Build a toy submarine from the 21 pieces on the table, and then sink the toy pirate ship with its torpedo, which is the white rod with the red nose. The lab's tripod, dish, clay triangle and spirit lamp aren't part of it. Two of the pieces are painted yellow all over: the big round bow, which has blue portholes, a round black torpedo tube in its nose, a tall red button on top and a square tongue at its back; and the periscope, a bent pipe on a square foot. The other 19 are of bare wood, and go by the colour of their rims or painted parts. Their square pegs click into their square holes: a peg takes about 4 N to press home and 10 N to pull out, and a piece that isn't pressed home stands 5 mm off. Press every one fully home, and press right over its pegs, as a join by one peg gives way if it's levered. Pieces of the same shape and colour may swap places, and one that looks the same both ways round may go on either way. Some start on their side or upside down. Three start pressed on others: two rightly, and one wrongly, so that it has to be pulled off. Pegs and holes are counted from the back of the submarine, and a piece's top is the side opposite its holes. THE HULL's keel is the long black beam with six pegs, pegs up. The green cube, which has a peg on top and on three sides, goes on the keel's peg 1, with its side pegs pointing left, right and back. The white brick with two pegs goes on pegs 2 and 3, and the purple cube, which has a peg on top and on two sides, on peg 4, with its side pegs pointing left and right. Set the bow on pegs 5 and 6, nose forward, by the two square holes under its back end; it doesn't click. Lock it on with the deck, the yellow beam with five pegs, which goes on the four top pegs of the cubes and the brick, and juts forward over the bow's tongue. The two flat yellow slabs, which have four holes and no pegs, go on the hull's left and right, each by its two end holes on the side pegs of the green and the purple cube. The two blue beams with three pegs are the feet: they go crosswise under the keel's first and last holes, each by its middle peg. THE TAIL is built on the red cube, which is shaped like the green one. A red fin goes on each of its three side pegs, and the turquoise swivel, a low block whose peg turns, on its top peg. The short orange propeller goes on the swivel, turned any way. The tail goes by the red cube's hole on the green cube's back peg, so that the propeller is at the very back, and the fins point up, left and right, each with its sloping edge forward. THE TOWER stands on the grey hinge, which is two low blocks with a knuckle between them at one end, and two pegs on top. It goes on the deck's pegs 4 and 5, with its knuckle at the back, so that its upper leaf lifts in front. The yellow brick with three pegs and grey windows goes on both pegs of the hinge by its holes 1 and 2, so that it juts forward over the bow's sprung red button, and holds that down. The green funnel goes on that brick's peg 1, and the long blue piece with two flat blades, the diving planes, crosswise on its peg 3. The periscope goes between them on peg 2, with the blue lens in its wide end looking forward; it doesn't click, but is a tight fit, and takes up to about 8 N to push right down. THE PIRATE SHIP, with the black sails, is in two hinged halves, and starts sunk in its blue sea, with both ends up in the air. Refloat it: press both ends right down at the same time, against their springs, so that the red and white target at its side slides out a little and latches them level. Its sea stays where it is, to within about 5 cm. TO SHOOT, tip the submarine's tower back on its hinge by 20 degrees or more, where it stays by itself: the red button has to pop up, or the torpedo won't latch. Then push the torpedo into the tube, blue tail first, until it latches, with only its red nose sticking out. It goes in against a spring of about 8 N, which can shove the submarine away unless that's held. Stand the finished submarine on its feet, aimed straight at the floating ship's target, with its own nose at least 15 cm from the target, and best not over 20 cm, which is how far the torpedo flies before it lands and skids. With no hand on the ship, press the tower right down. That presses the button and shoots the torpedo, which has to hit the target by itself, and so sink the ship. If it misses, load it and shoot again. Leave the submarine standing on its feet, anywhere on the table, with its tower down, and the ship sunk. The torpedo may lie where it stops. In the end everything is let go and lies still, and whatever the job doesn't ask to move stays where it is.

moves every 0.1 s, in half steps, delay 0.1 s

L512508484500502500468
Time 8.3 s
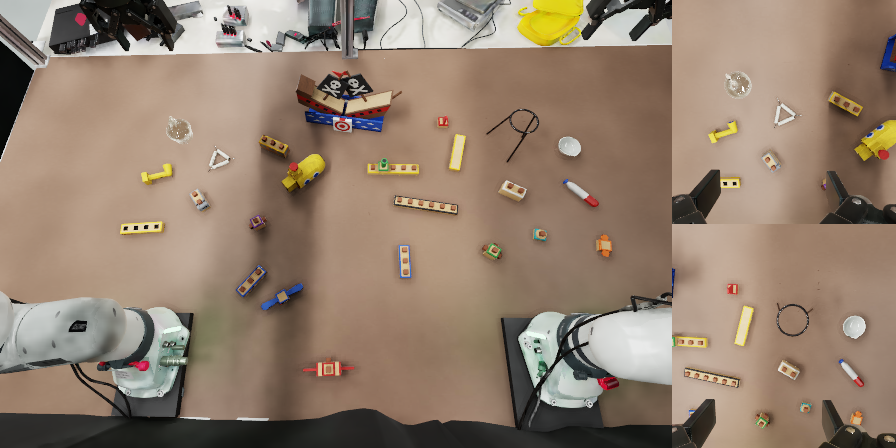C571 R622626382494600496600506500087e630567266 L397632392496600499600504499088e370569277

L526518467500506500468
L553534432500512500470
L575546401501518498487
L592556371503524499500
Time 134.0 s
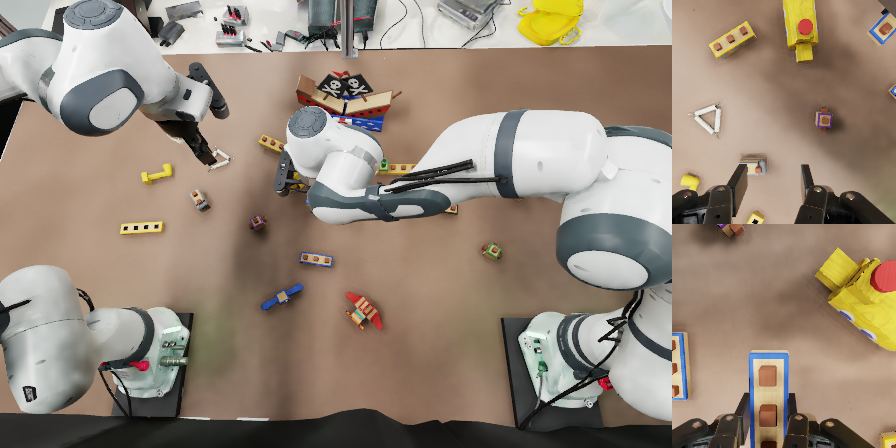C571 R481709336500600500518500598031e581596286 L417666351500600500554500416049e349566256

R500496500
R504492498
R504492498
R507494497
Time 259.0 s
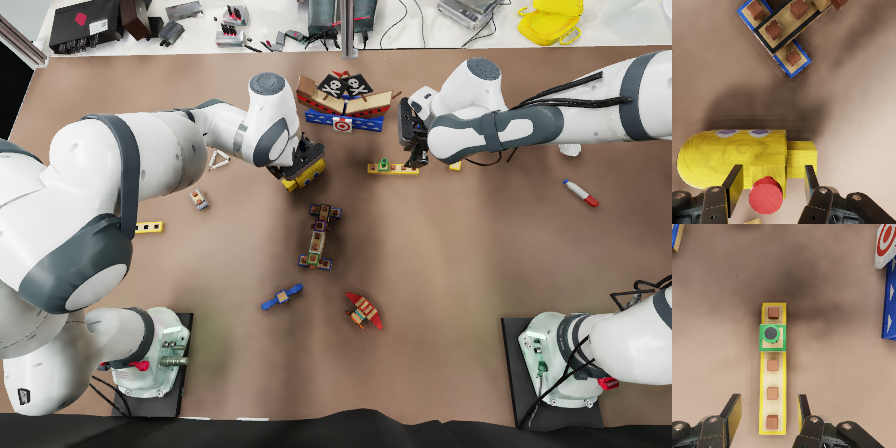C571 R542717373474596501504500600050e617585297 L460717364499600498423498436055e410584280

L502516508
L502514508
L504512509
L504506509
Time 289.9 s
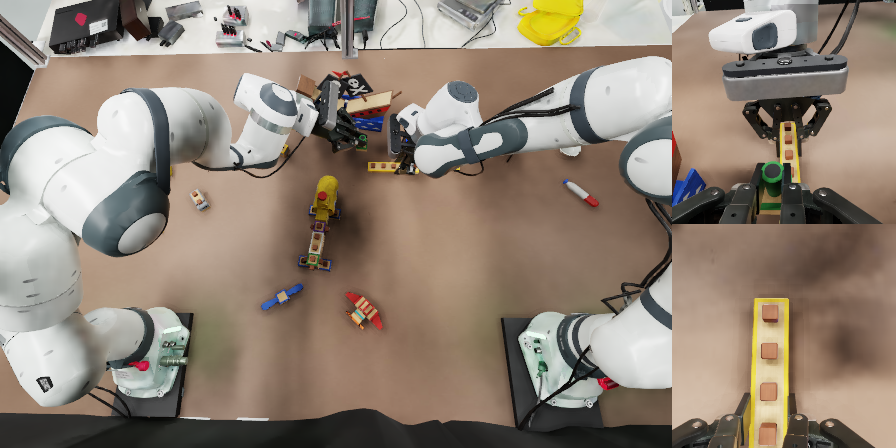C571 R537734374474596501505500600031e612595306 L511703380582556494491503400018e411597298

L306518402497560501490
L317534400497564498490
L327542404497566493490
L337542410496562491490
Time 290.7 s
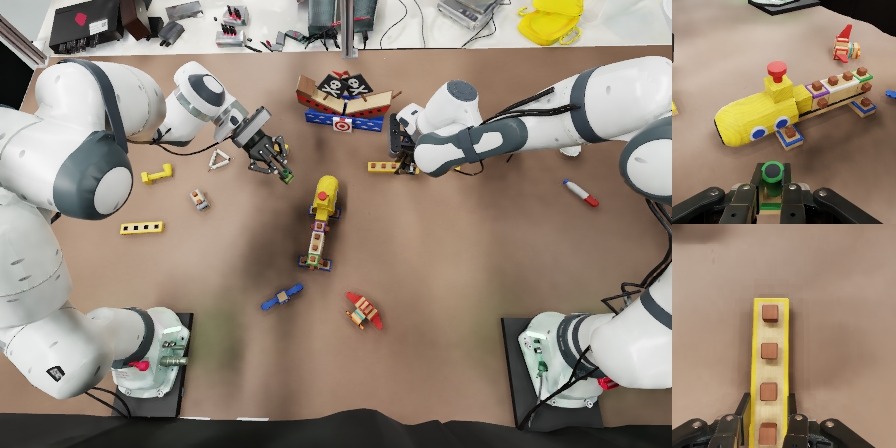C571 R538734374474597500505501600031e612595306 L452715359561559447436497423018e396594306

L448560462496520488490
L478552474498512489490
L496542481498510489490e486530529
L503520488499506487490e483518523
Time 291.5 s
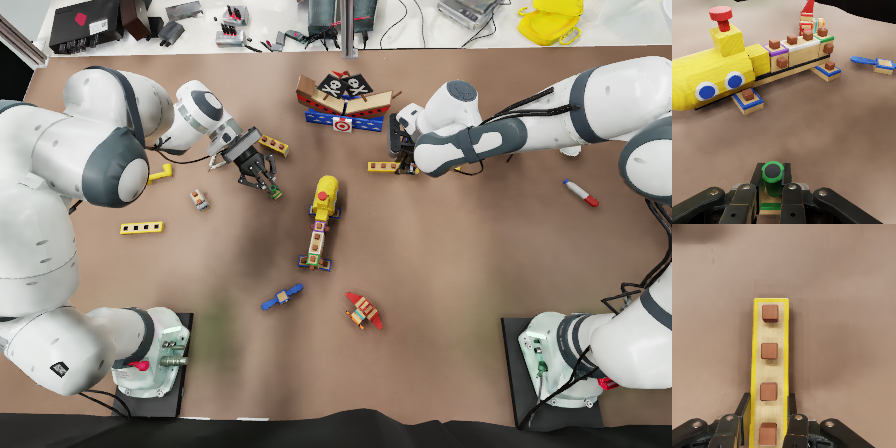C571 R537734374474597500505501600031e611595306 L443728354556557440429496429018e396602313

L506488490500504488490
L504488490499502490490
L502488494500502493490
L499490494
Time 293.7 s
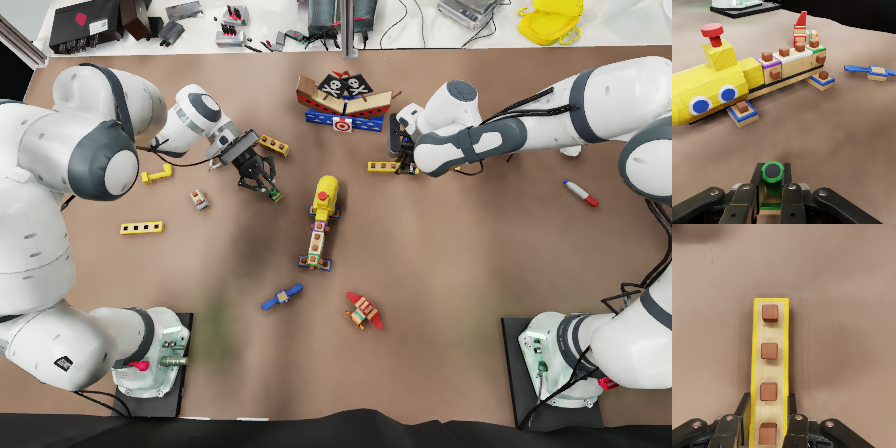C571 R537734374474597500505501600031e611596306 L443727351559552438428500431018e392601315

L504518509
L504518509
L501518510
L502516508
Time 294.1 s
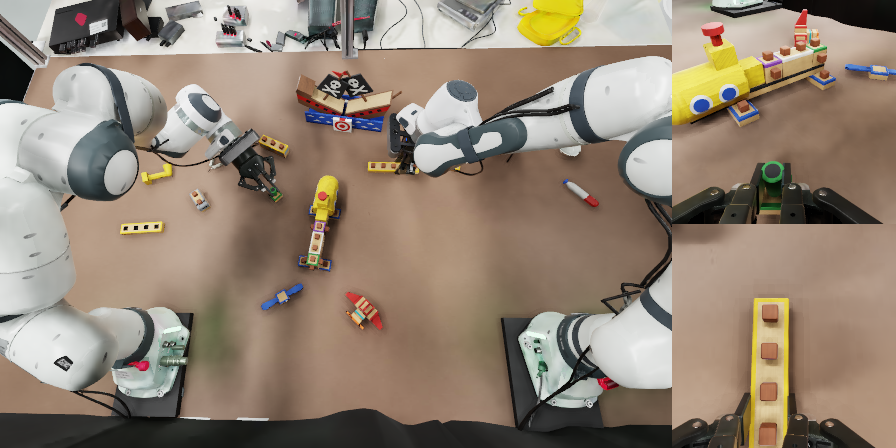C571 R537734374474597500505501600031e611596306 L443728352559553439428500431018e391602315

L501512506
L500508504
L501504506
L501502506
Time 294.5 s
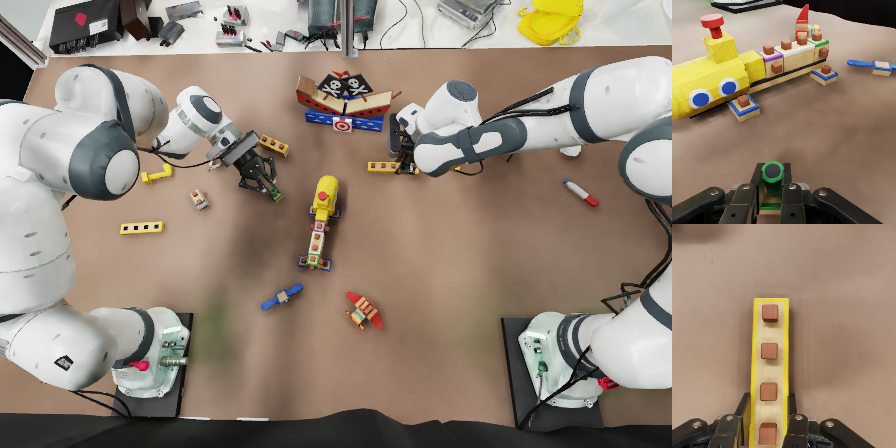C571 R537734374474597500505501600031e611596306 L443729352559553439428500430018e391602315

L501502506
L501502506
R500480500 L501500506
R500458500 L502498504
R494414494502502501490 L501498503500500500518
R490370486500506500490 L500498500498500499518
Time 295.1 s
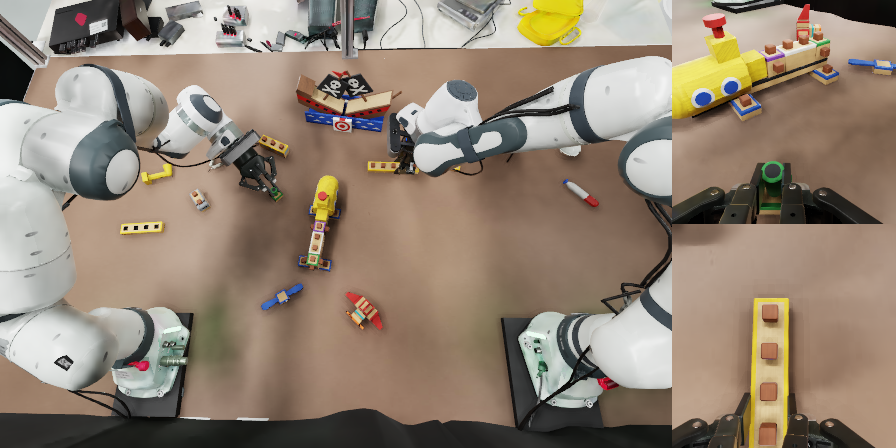C571 R537734374474596501506501600031e611595305 L444729353559553439428500430018e391602315

R481330467498524496490 L498498499498500499518e483498504
R477306450496540491490 L499496497498500499509e480496506
R465310425494560487490 L488480511
R455324403495572485490 L475462524
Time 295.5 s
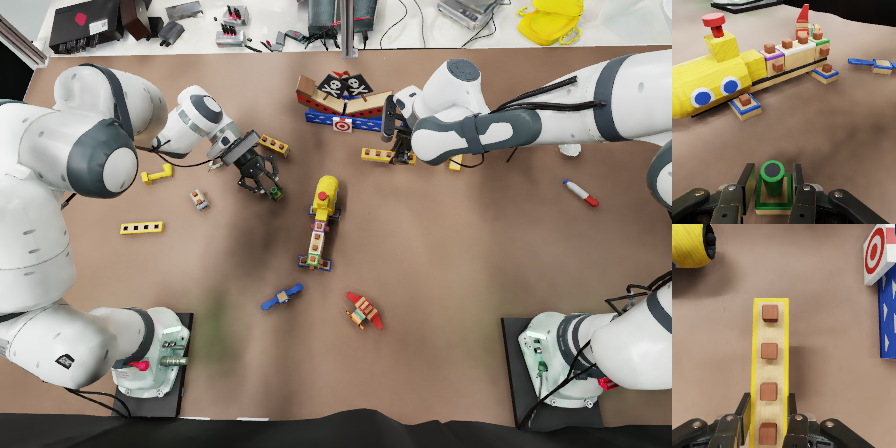C571 R531714373474596502519503598031e611586297 L443730353559553439428500431036e390603316

R443366385495580485490 L451426540
R467416410499560487490 L459430526
R467444415501560487490 L445402531
R493472451503544488490 L460424515e466462483
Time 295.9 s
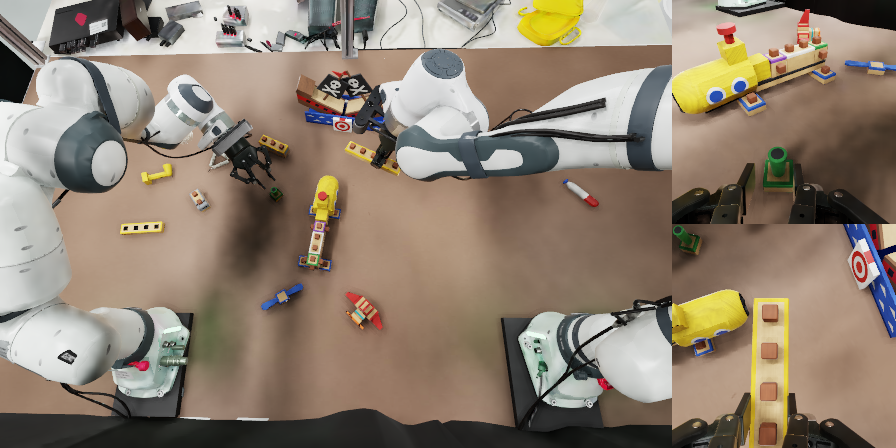C571 R518695359479597506550506586031e607577281 L439725358560553440429501430036e386602317

R479482444503554488490 L445398501488486519500e467432455
R490486460505542489490 L462420490488486519500
R471484441505554489490 L450392478481474530500
R480482457506542490490 L463414469483480523500
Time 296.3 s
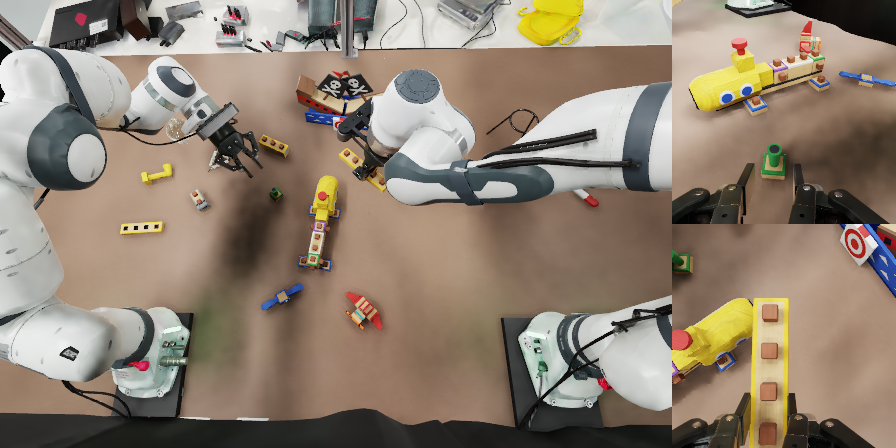C571 R510693348484598510574505568031e604575276 L431713364559555441433493426036e381596314

R463480443508554491490 L445410456475468536500
R475478461508540491490 L458436454481476526500
R458478447510554492490 L445430448475464539500
R471480467509542494490 L462448452482474529500
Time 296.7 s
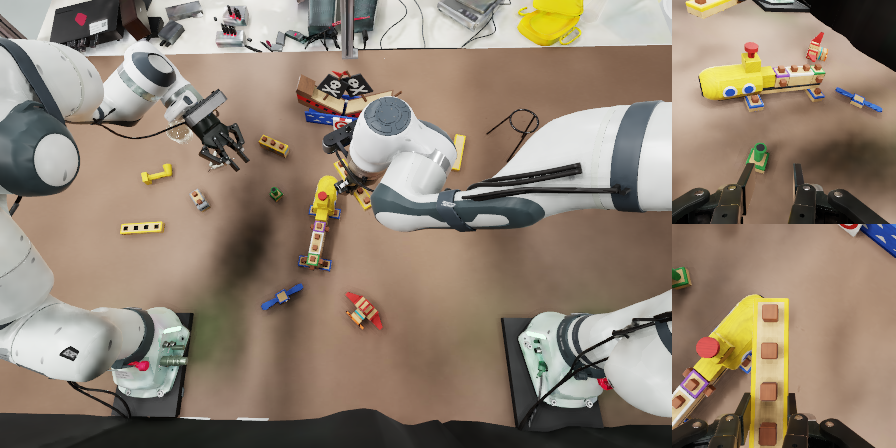C571 R503693339489599513587503549031e601575273 L425704363558558443444478420036e378589309

R450486449512556493490 L448450448475460539500
R428492430512568493490 L434452444472450548500
R406508414513574494490 L417460440466438557500
R390520404515572495490 L411462438466430561500
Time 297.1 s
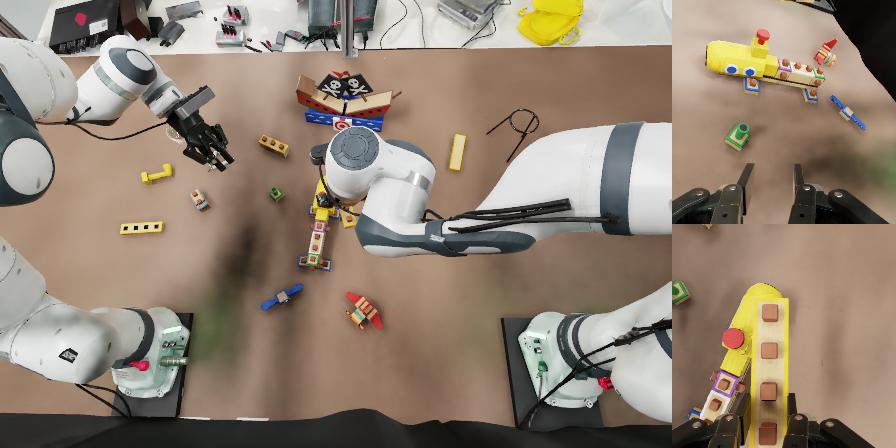C571 R496692328495598516597502522031e597576270 L416698360556563446466457416036e376583302

R399542424515558498490 L414468438465426558500
R413558447515548498490 L417476437466422557500
R443570485514530497490 L421484438467420555500
R464574512511516498490 L426488438468420553500
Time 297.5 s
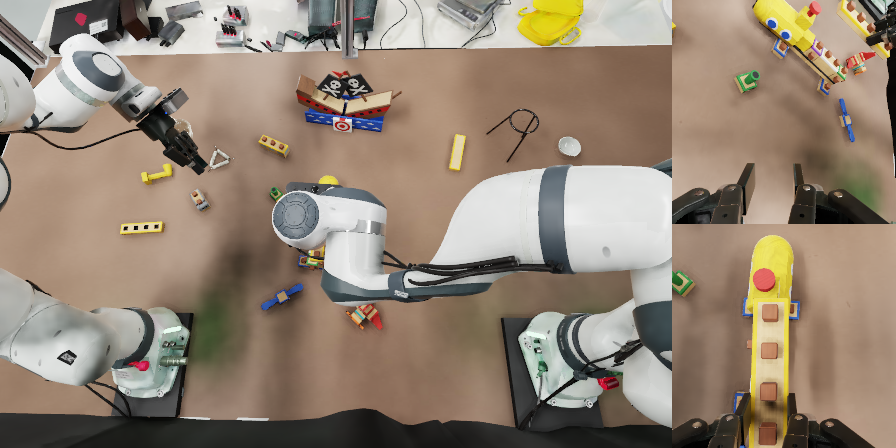C571 R478699307502598521599501487031e584583267 L399695355552572454521437425036e371574290

R484560532509508496490 L430490439469418549500
R492544542508504498490 L432490440470416547500
R496518540509500501490 L432490443472414544500
R496498533509500501490 L432490443473412542500
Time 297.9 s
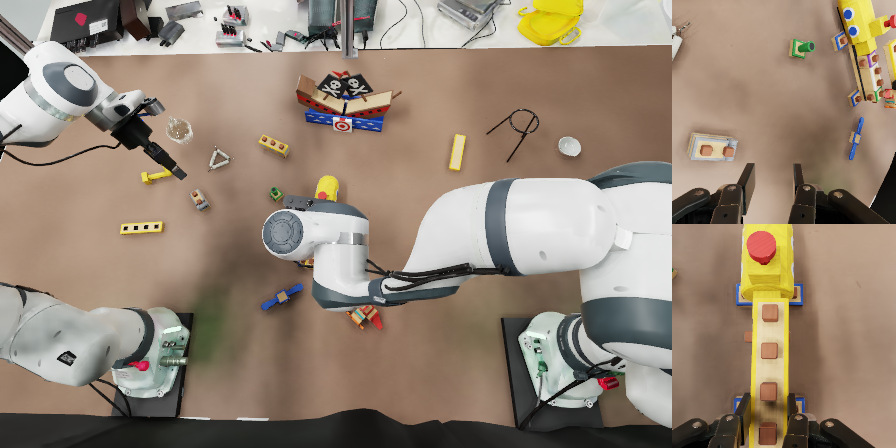C571 R476710307505598521598499482031e576589268 L385695351547580462566440455036e366570280

R497486527509498501490 L434490444475410539500
R497482524509498501490 L435490442476410537500
R497484524509498501490 L432490443477408533500
R499484523509498501490 L432490443478406531500
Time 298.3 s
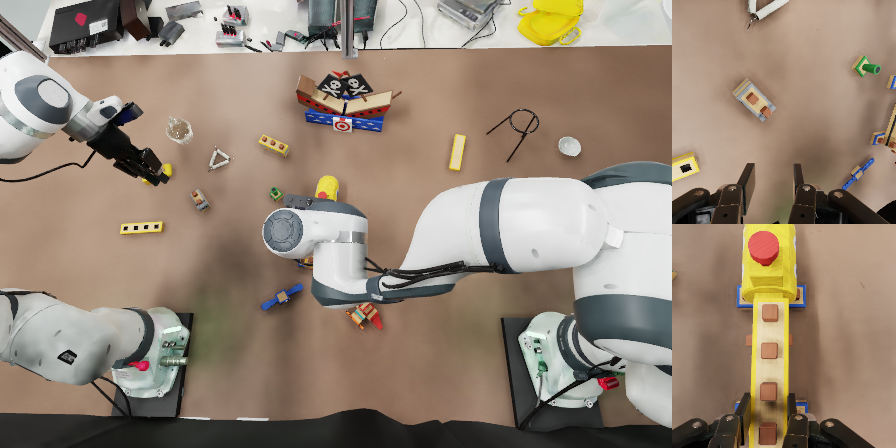C571 R475711308505598521598499482031e576590269 L373695347541586471590457500036e361567270

R501488520507500500490 L430492443480404528500
R503490514 L430494443483404527500
R505494508 L430496443484404525500
R507496504 L432498443485404524500
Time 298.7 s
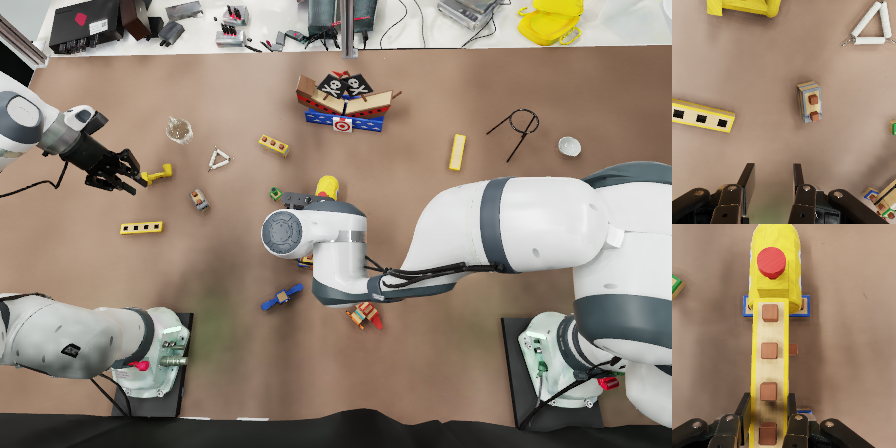C571 R475710310504597524598500482031e576590269 L360694343537590478587475543036e357565261

R506496502 L430504443487402520500e476502397
R506496499 L428512445488402519500e484504407
R504496498 L427526444489402517500
R505496496 L425540443491402513500
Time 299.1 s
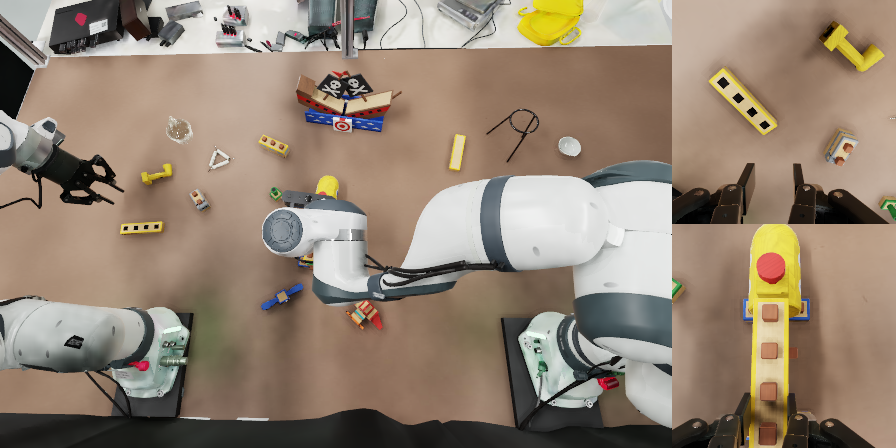C571 R475710311504597525598500482031e576590269 L343695337530595489551493586036e355565251

R505496496 L432562447494408510500
R503498495 L440580450493416507500
R502500497 L454588457495440504500
L463594462496462500500
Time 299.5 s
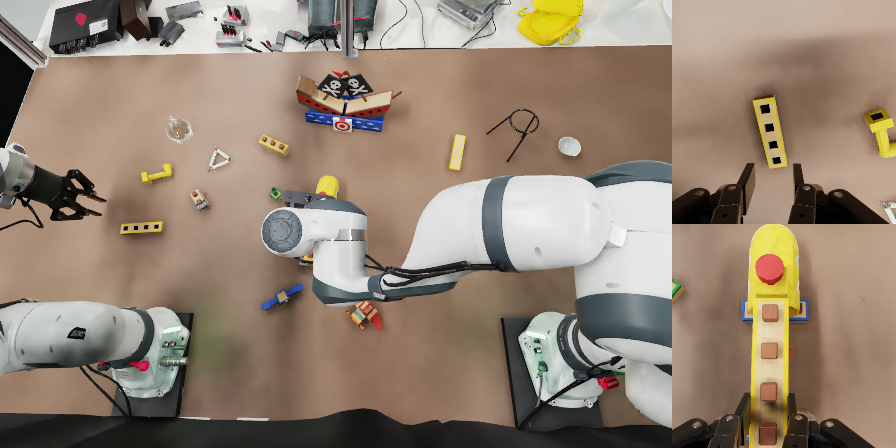C571 R475709311505597525598500482031e576590269 L329703331525597499508499600036e354565249

L478584472498480496500
L483574478498490496500
L495550485
L507530493
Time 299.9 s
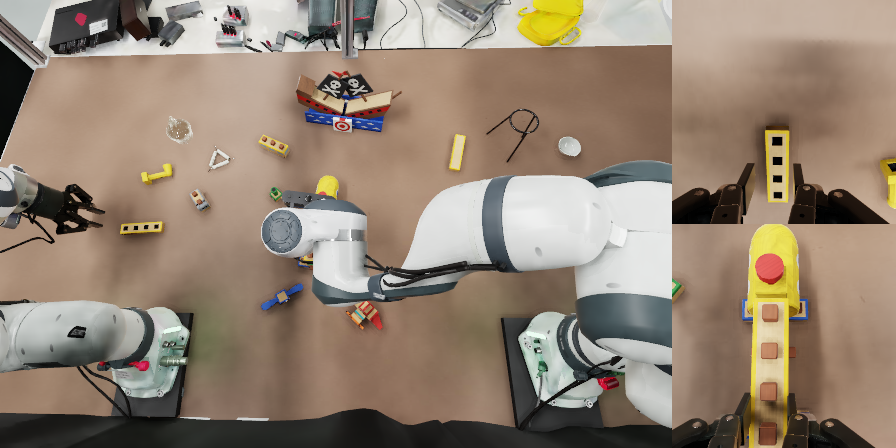C571 R475709310505597525598500482031e576590269 L323714327524597501495500600036e353565257

L513512499
L515504502
L516502501503500495500
L516504501503500495500
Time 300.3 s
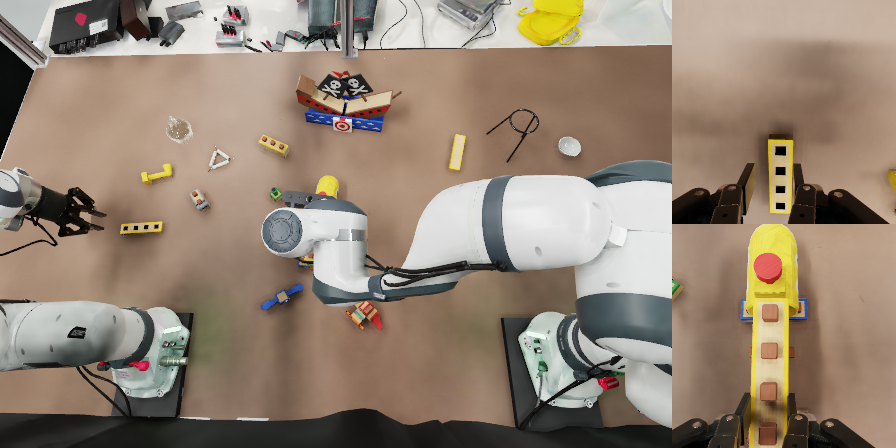C571 R475710310505597525598500482031e576590269 L322716327524597500495502600036e353566260

L515504498
L512504496
L509504494
L507504493
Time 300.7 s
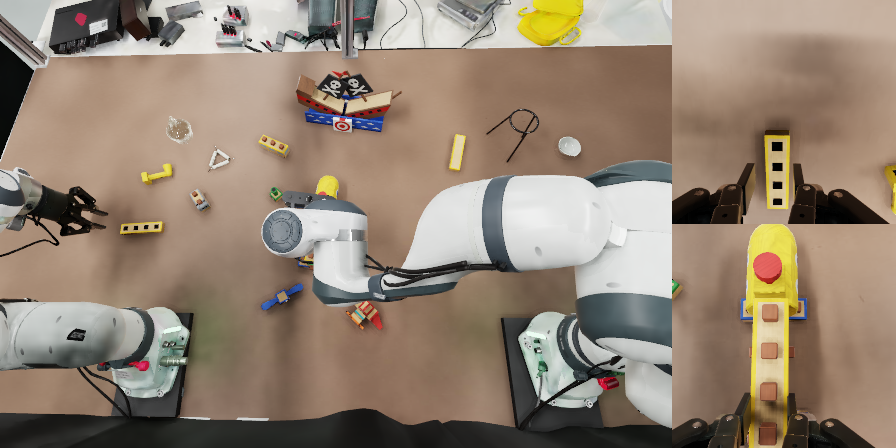C571 R476710310505597525598500482031e576590269 L323716328525597501495500600036e353566260

L506502494
L504500498
hold
hold
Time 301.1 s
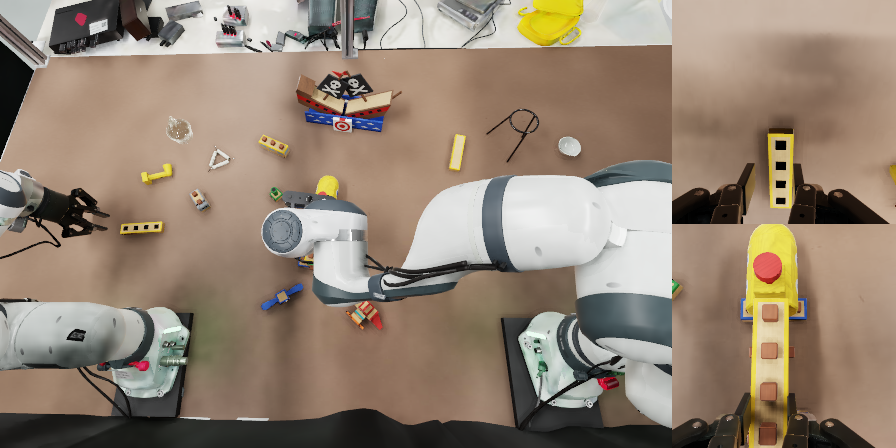C571 R476710310505597525598500482031e576590269 L324716327526597500495501600036e353566260

hold
Re501498498
Re500500500
R500500500e500500500
Re500500500
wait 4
R500506500
R500512500503498499490
R498516499
R497520501
R496520502
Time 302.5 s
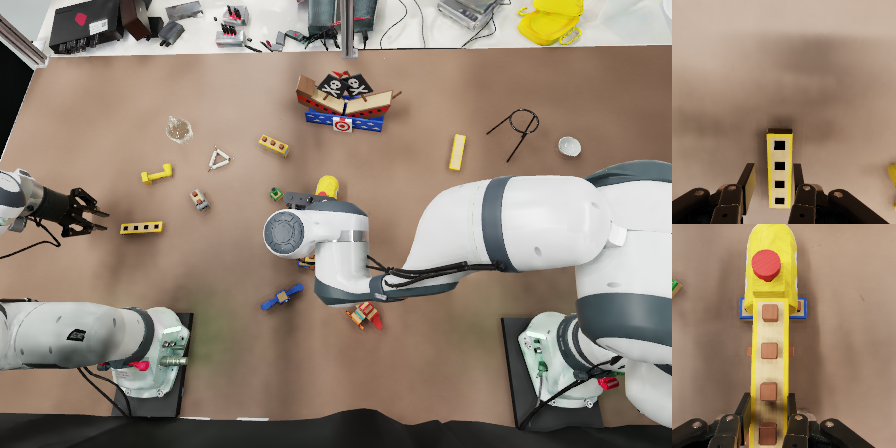C571 R476711310505597525598500482031e576590269 L324716327526597501495500600036e353566260

R494520506
R493518507
R492518509
R491520511
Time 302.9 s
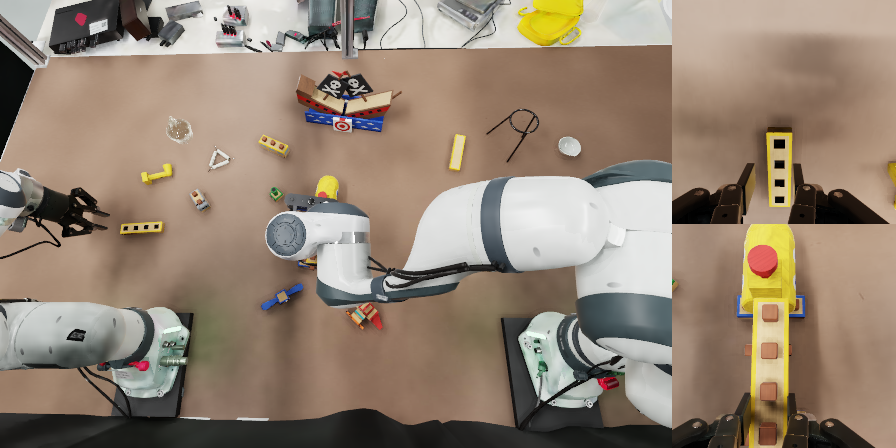C571 R476712310505597525598500482031e576590269 L324716327526597501495500600036e353566260

R491520511
R489520510
R490520508
R490520508
R490518508
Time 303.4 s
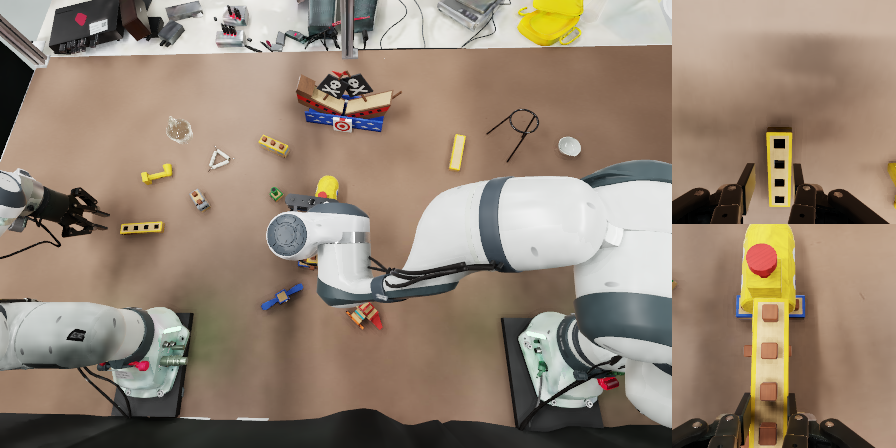C571 R477712310505597525598500482031e576590269 L324716327526597501495500600036e353566260

R490518508
R490518508
R489518510
R490518508
